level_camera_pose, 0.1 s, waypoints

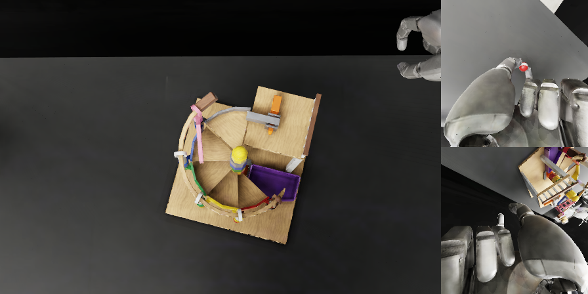R 308 779 317, -26 97 2, -8 0 -100, 24, tips -48 -78 195, -44 -109 195, -26 -77 96, -8 -80 90, 10 -86 79. L -503 994 161, -25 97 6, 27 1 96, 17, tips -45 82 191, -44 108 192, -25 79 99, -6 81 93, 14 87 84. Camera 1030, 0 98 20, 100 0 0
R577695329474597502492500400024t500500500i500500500m500500500r500500500l500500500 L374748290475597506527501596017t500500500i500500500m500500500r500500500l500500500

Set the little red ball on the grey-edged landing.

R577695329474597502492500400026i500501500 L373738291476597507526500597000
